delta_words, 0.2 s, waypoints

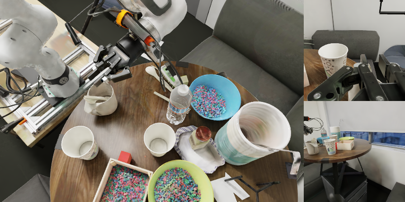R -157 475 308, -72 20 -67, -68 -1 73, 25. Camera 651, 1 89 45, 100 -1 0

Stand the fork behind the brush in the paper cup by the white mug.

R left 1 down 4 away 2 cw 1 tipright 1 open 1
